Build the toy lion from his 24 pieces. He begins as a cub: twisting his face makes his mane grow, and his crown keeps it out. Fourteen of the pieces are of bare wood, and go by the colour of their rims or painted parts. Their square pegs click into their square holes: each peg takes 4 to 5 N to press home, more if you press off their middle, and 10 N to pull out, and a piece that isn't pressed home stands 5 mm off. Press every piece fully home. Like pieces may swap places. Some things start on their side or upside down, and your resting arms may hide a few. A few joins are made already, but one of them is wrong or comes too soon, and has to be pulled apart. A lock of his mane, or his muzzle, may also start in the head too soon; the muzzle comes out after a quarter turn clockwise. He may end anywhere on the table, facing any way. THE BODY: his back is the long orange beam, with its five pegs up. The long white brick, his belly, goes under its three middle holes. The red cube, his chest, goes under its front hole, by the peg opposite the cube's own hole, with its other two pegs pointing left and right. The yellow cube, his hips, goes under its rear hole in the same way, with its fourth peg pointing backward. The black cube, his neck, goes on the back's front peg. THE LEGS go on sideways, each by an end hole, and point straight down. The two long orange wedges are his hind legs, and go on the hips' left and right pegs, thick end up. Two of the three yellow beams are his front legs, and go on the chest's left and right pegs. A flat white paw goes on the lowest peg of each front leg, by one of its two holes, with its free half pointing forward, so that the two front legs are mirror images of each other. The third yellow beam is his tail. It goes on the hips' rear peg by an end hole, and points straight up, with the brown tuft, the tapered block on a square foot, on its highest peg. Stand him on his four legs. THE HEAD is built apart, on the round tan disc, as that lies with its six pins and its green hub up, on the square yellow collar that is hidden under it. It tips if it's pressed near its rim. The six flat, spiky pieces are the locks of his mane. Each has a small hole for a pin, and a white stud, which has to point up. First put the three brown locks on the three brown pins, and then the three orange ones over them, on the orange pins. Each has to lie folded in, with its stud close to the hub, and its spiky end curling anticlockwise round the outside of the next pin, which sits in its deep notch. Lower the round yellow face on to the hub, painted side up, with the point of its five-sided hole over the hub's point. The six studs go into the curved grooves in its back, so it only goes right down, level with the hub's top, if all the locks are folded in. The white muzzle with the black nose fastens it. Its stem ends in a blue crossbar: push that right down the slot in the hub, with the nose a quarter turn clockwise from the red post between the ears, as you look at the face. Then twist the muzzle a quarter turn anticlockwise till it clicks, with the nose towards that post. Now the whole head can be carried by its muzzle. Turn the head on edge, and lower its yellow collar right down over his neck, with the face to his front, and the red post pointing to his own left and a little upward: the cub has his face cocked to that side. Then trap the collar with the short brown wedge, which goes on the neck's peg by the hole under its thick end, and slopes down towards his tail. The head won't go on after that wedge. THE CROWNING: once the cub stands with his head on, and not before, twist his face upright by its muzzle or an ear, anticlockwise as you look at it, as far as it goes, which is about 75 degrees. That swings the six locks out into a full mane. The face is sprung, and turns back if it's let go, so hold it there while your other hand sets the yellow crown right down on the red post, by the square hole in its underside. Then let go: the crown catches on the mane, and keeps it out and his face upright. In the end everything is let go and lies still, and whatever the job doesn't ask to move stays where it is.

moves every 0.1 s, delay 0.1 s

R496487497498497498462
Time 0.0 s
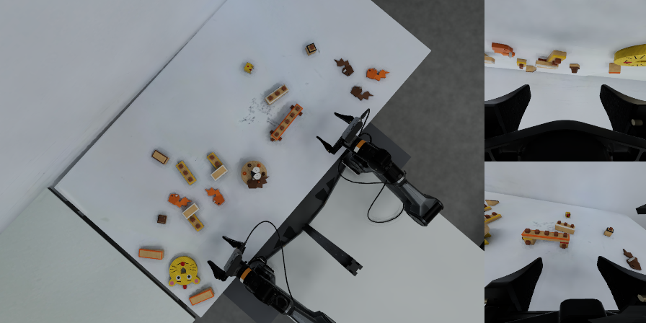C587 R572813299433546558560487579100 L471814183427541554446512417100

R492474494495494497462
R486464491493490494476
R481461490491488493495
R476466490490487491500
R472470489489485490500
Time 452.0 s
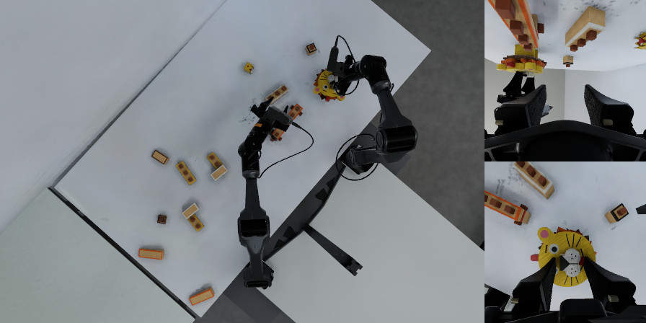C587 R582817340477597505523501597050 L529803322551544574416507554054

L468501490497493502500
L460501488497492502500
L470500492498494502500
L469500491498494502500
L467501487497493502500
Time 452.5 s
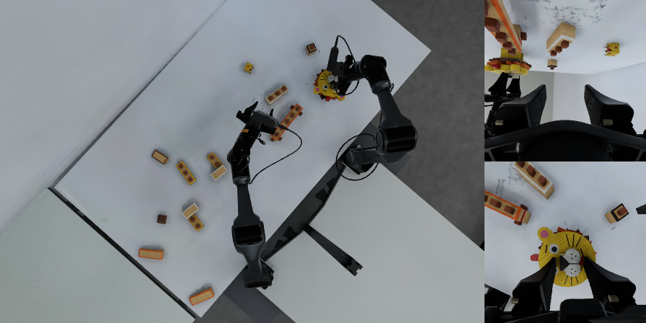C587 R582817340477597505523501597050 L515802318544547577411507546054

L463502484496492502500
L472501489497494501500
L471502487497493501500
L469502484497493501500
L464502480497492502500
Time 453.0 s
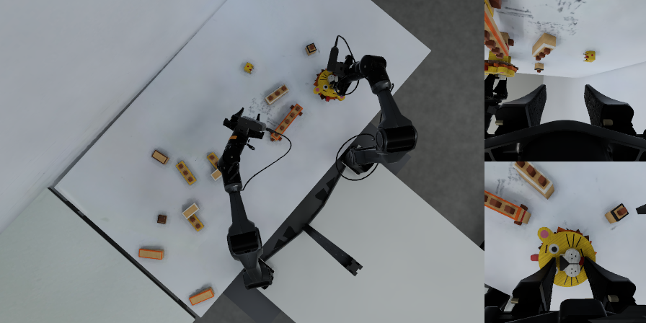C587 R582817340477597505523501597050 L503802312536550579407508537054

L473502486498494502500
L472502484498494502500
L470503481497493502500
L466503476496492502500
L474502483497494502500
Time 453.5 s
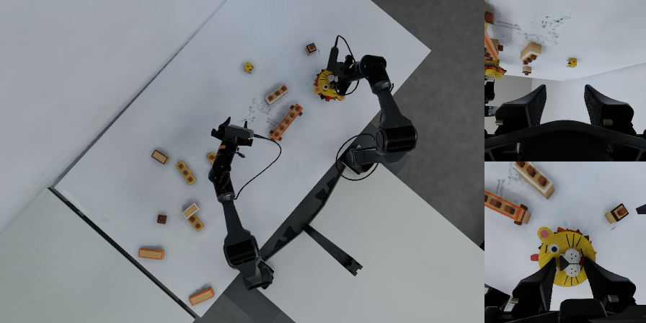C587 R582817340477597505523501597050 L490802304528553580404509527054

L474502482497494502500
L473503478497493501500
L469504472496491501500
L476504480497493501500
L476503479497493501500
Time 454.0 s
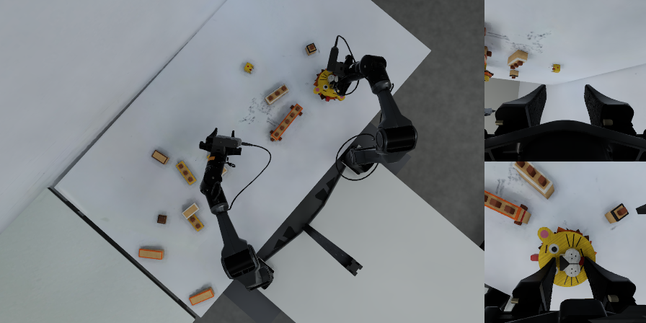C587 R582817340477597505523501597050 L478802294519556581402509517054

L476504475497493501500
L472505469496492501500
L479504478497494501500
L479505477497493502500
L479506472496492501500
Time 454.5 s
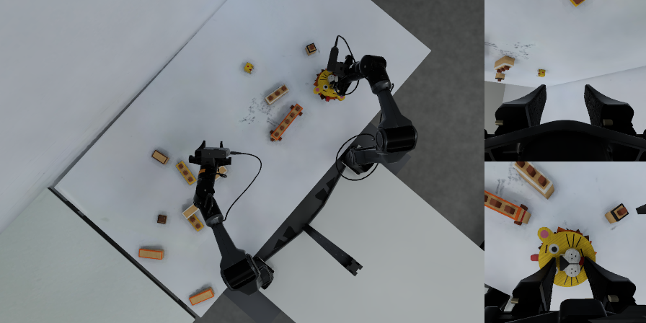C587 R582817340477597505523501597050 L468802284511559580401509507054

L475506466496491501500
L481505476497493501500
L482505475497493501500
L483506470496492501500
L480508463496491500500
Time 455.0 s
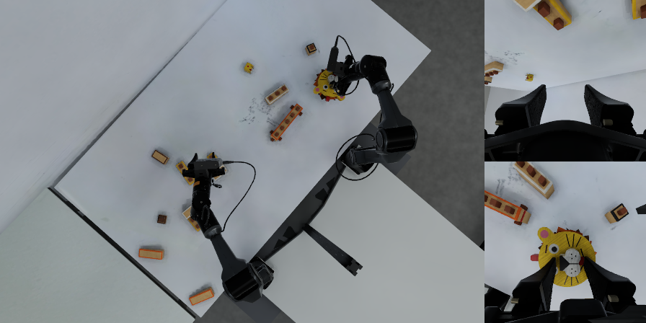C587 R582817340477597505523501597050 L461803272502561579400508496054

L484506473497493500500
L486507473496493501500
L487507469496493501500
L484509461496491500500
L487507472497493500500
